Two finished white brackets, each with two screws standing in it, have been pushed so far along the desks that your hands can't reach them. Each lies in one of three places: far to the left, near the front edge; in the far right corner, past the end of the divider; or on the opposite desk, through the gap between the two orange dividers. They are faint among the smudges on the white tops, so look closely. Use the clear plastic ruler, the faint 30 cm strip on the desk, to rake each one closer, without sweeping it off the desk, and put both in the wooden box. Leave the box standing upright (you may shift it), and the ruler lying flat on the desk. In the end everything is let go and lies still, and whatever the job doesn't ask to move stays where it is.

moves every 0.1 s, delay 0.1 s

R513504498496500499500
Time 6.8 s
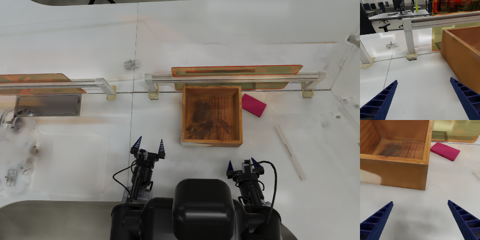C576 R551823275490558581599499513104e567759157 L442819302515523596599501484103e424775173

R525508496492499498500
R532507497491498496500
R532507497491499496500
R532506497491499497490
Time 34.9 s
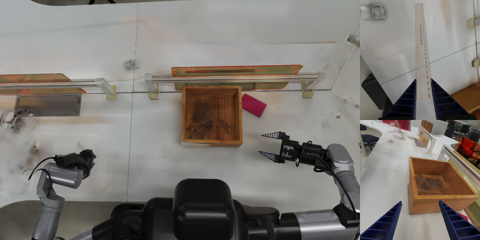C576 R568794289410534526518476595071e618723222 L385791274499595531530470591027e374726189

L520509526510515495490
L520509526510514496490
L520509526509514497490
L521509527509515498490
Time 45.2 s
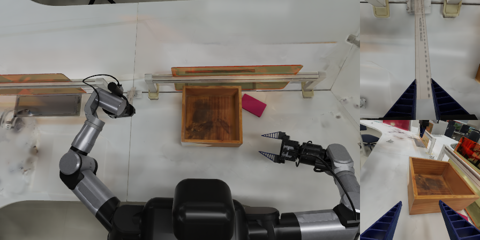C576 R568794289410534526518476595071e618723222 L413802325499600510600500508027e391730261

L502476491
L501486495
L501495499
hold
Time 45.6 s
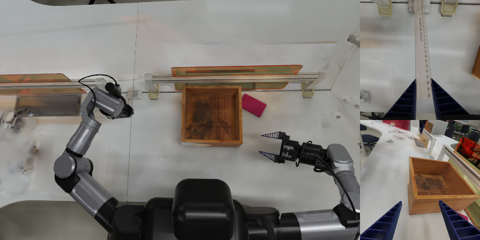C576 R568794289410534526518476595071e618723222 L414796323499599510600500508027e389727259

hold
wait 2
L500500491
L501500482
L502506482
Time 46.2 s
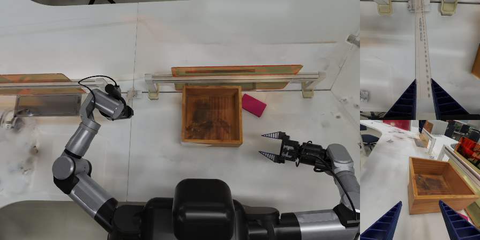C576 R568794289410534526518476595071e618723222 L414796320499599510600500508027e388727258

L502512486
L501519493
L499523500
L502513488496500500490
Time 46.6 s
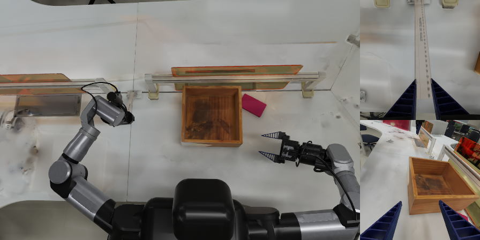C576 R568794289410534526518476595071e618723222 L414802316500599511600499508027e385727253

L502501473494500500490
L503499467496500500490
L503503466
L505504465
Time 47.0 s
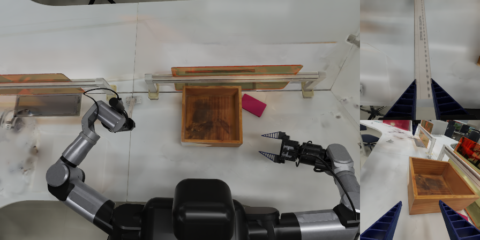C576 R568794289410534526518476595071e618723222 L415803305499600505600500509027e382726249

L505504465
L505504465
L505504465
L505501465498501500490
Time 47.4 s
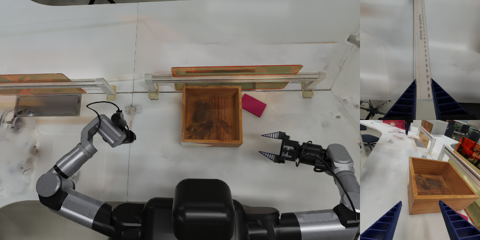C576 R568794289410534526518476595071e618723222 L416804291499600505600500509027e377722241

L505498465497501499490
L503498479
L502495483496500500490
L502492482494500500490
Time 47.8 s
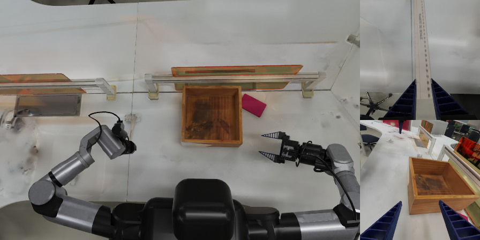C576 R568794289410534526518476595071e618723222 L417803280500600501600500509027e375717236

L502491483495501500490
L501495490
L499488506507500500490
L498479517516500501490
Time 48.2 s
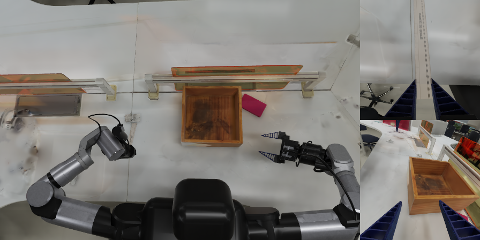C576 R568794289410534526518476595071e618723222 L417800277500600500600500509027e374714234

L498485512512500502490
L501496501503501501490
hold
hold
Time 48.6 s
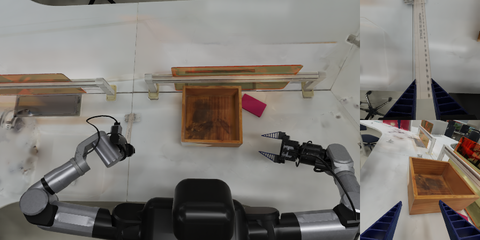C576 R568794289410534526518476595071e618723222 L417796280499599510600500508027e374709232

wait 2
L494498510497501500490
L488497520494502499490
L485495526494501499490
L485495525494500499490
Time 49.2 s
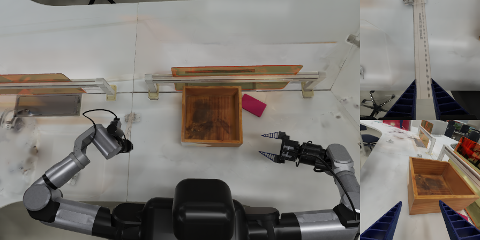C576 R568794289410534526518476595071e618723222 L413795286499600503600500505027e375714236

L490503523495500499490
L494511522
L497521512
L498526504
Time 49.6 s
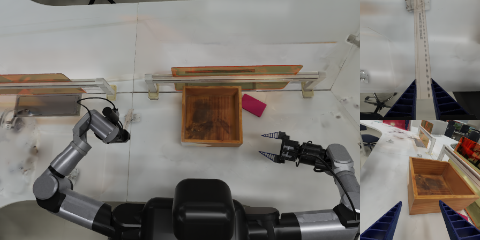C576 R568794289410534526518476595071e618723222 L411799294500600500600500504027e377720242

L500517488
L501506477
L501500472
L502501471
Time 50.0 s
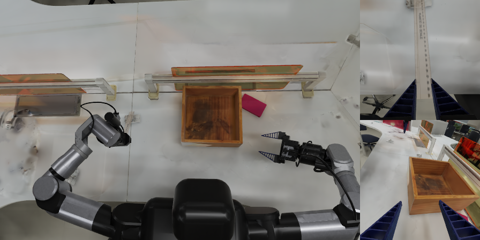C576 R568794289410534526518476595071e618723222 L411803287500600499600500505027e376719238

L503501470
L503500471
L501500482
L500483503
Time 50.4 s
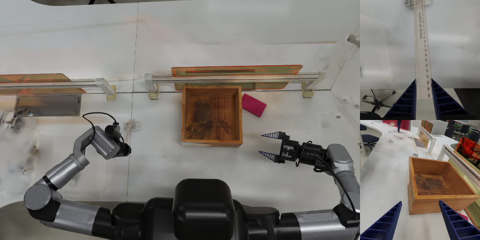C576 R568794289410534526518476595071e618723222 L411803277500600499600500504027e374713233

L499466519
L499475519
L500492507
hold
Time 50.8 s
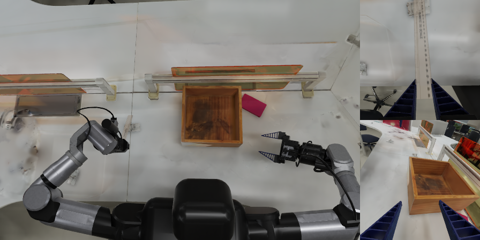C576 R568794289410534526518476595071e618723222 L411794282500600499600500504027e374712234

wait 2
L501511507503493503490
L501522515506486506490
L503527513507485506490
L501526511508486506490
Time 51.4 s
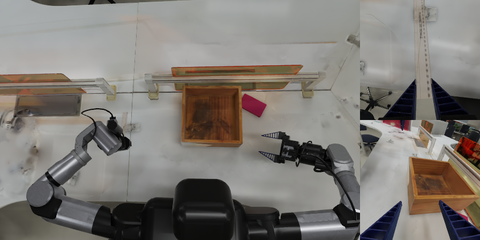C576 R568794289410534526518476595071e618723222 L411801287493600507597506522027e375717237

L499526506508486506490
L498526503508485506490
L497527501509486506490
L497527499509486505490
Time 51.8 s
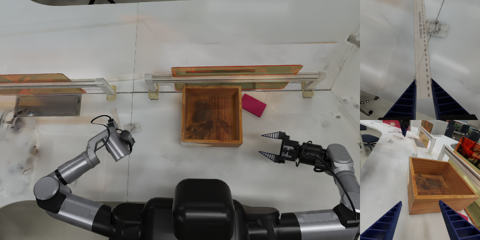C576 R568794289410534526518476595071e618723222 L410812290481597518589509544027e376725239

L497528497509486505490
L496528497509485505490
L497529495508485504490
L496529496508485504490
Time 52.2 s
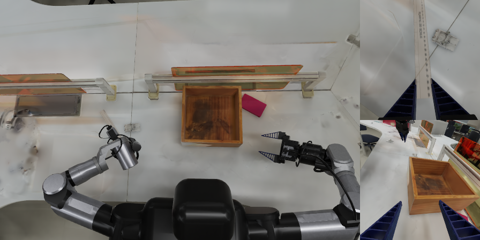C576 R568794289410534526518476595071e618723222 L408822291470592527576506564027e378736239

L497531497507484504490
L498532498507484504490e516540500
L499533500507484504490e519541500
L500531500506484504490
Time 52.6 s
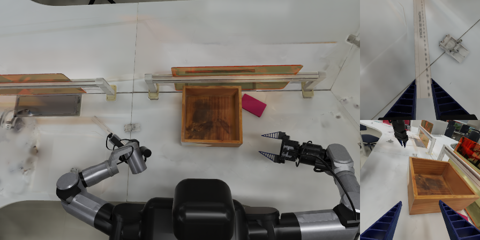C576 R568794289410534526518476595071e618723222 L408835291459586529559501581027e383749239

L500521500503490503490
L500514499500496501490
L499511500
L500513499
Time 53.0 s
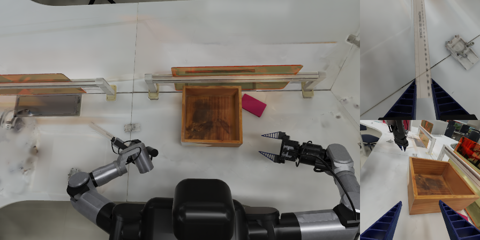C576 R568794289410534526518476595071e618723222 L408841291454585528551500586027e388757240

L500513498
L499508498
L500508499
L500509499
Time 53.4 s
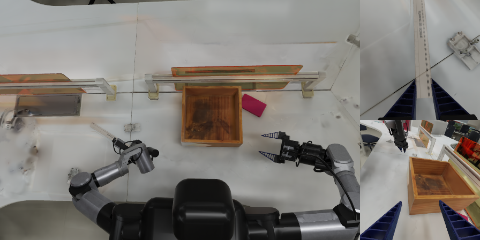C576 R568794289410534526518476595071e618723222 L408845291454585528551500586027e389759239

L501509498
L501508498
L501509498
L500509498
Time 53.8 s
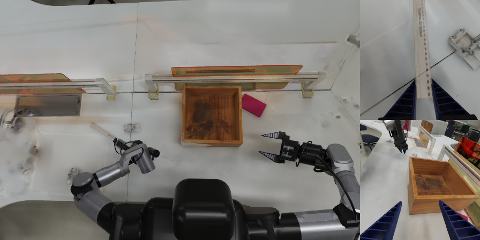C576 R568794289410534526518476595071e618723222 L409848291454585528551500586027e390760239

L500507498
L500504498500500500519
L500502499500500500519
L500501499500500500516
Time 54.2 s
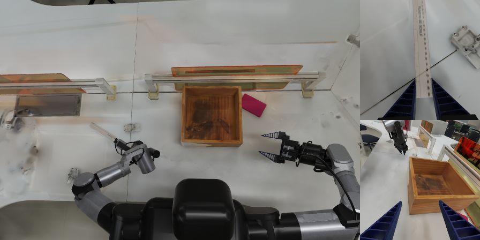C576 R568794289410534526518476595071e618723222 L409850291454585528551500586043e391761239

hold
hold
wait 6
L500490500500500500507
L500480500500500500507
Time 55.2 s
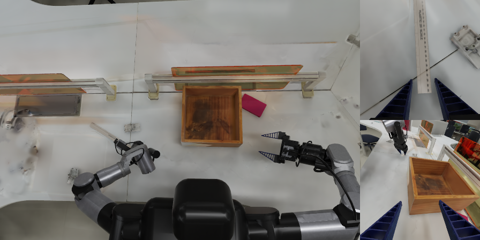C576 R568794289410534526518476595071e618723222 L409849290454585527551500586047e391760240

L500474512500494500507
L500473523500489500500
L499477530502486501511
L498483527501486501510
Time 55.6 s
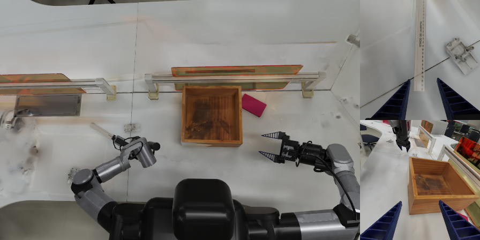C576 R568794289410534526518476595071e618723222 L409839297450584521540500592057e393759245

L499490527501486501514
L498492529502485502510
L499497527502484502510e524496528
L500499527503485501506e524494528
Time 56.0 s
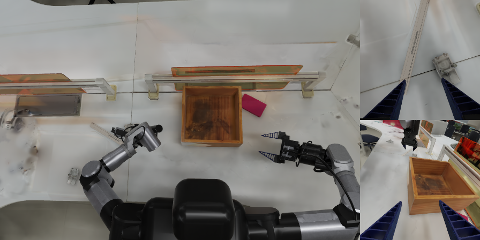C576 R568794289410534526518476595071e618723222 L409837307446583511519499598073e401760253

L499499518502491501500
L499501510501494501500
L500503509501494501500
L501503513502494501500
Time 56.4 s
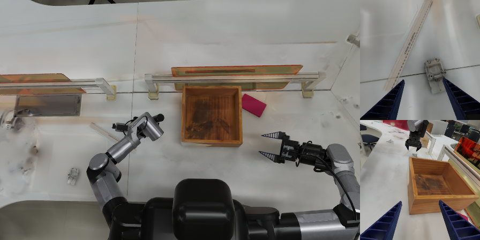C576 R568794289410534526518476595071e618723222 L409838313444582507508497600075e408759260

L501503513503493501500e512495512
L501503511503494500500e510494511
L500502509502496501500
L500503507502496501500
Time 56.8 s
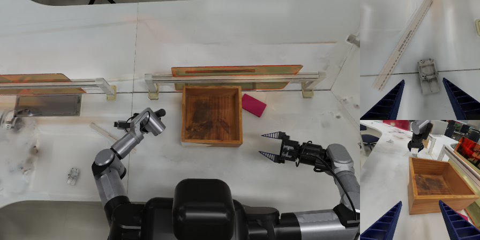C576 R568794289410534526518476595071e618723222 L410839317442582505500493600075e413758263

L501503507502496500500
L501503506502496500500
L501503507503496500500
L501501505502497500500
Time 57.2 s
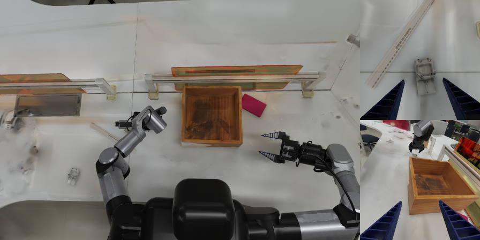C576 R568794289410534526518476595071e618723222 L410841319442581505494490599075e416758264

L500499503
L500499502
hold
hold
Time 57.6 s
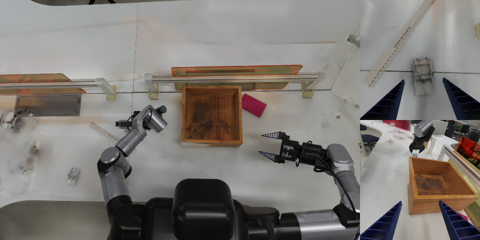C576 R568794289410534526518476595071e618723222 L410841320442581504493490599075e418759265

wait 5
L498504500
L496508500
L494510500500501501500
L493511499
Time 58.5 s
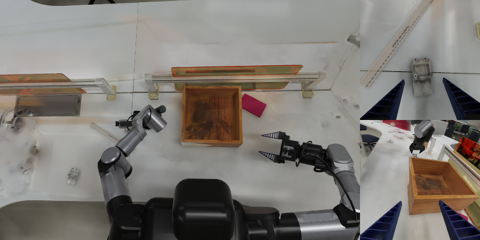C576 R568794289410534526518476595071e618723222 L409843321442581505494489599075e418759265

L493511498499501500496
L492511498
L493511498500500500495
L493512498
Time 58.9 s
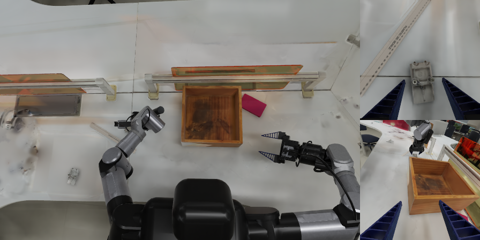C576 R568794289410534526518476595071e618723222 L407847321442582506495489599072e419760264

L495507498500500501460
L497503498499500501460
L500501499499500500460
L500501499500500500460
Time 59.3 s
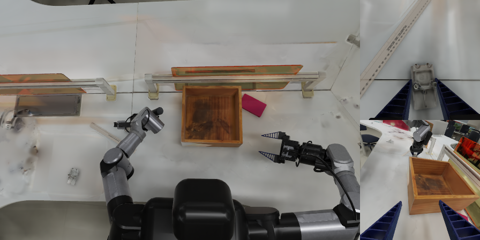C576 R568794289410534526518476595071e618723222 L406849321442581505495490599045e420761264

L500501499500500500460
L500501499500500500460
L499491499
L499481499
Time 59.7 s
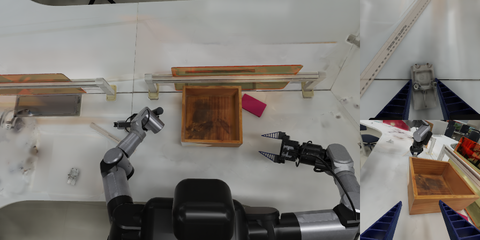C576 R568794289410534526518476595071e618723222 L406848320442581505494490599045e419760265

L506464507
L513453514
L511467514
L504488506
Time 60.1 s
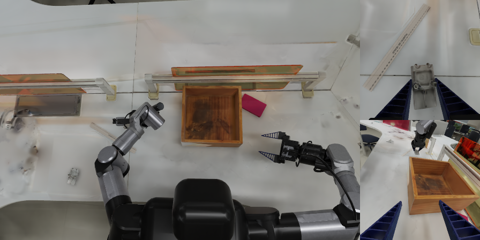C576 R568794289410534526518476595071e618723222 L409834324442581506495489599045e416756266

hold
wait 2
L511492502500507499490
L523485505500515497490
L531482506500519497490
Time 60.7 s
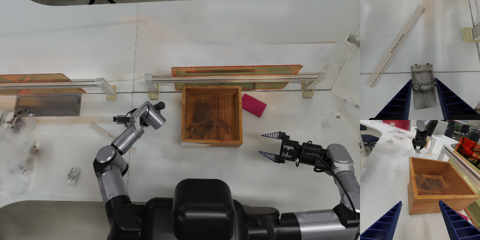C576 R568794289410534526518476595071e618723222 L412832324443582509501490599045e414754266

L530482505500518498490
L530483505500518498490
L530482506501518498490e493486504
L531482505501518498490e494484505
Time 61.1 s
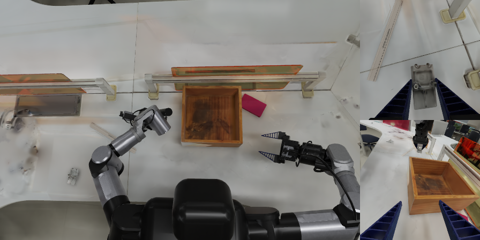C576 R568794289410534526518476595071e618723222 L425824325452584524529490595045e411751266

L531481506501518499490
L531483505501518499490
L531483504502518499490
L532484504502518499490
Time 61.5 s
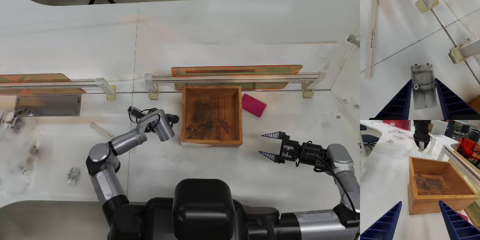C576 R568794289410534526518476595071e618723222 L438817326461585536552488585045e410747268

L533484504502519499490e501486507
L533485504502519500490e502485508
L532485504502518501490
L533487503501518500490
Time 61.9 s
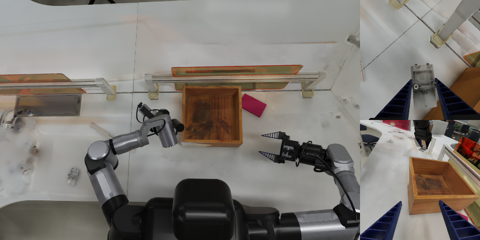C576 R568794289410534526518476595071e618723222 L451812327472584547572487568045e410743270

L535488503501519500490
L535489502502519500490
L536490501502519500490
L535491501502519501490
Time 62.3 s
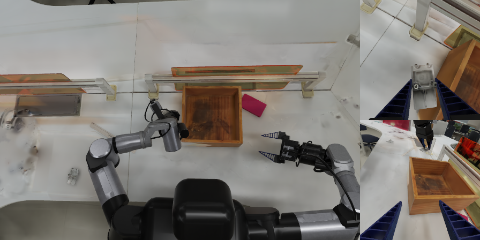C576 R568794289410534526518476595071e618723222 L464808327485583554588486546045e412741272

L536492502502519501490
L536494502502519501490
L536496502501519501490
L535498501501519501490
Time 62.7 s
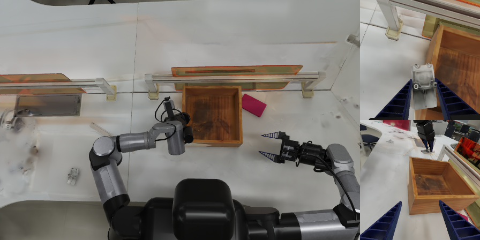C576 R568794289410534526518476595071e618723222 L479806327500582557597487519045e416739274

L534499501501518501490
L534502501501518502490
L535503501501519501490
L534506501501518501490
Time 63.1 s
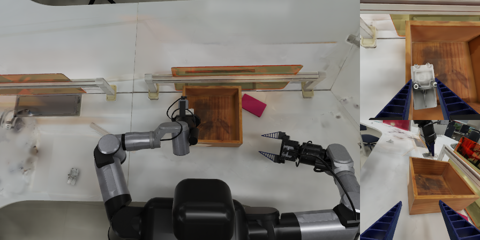C576 R568794289410534526518476595071e618723222 L494806327514581556599489491045e421739276

L533508501501517501490
L532511501500518501490
L531512502500517501490e514509501
L530514502500516501490e515511500
